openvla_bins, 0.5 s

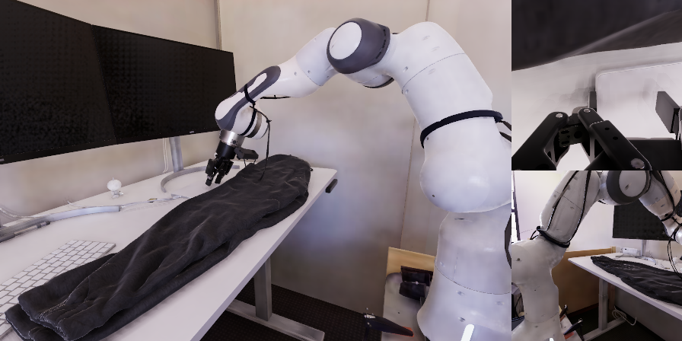R -164 47 959, -40 89 19, -40 2 -92, 60. Camera 297, -4 -97 -25

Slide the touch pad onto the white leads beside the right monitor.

119 130 132 128 128 128 174
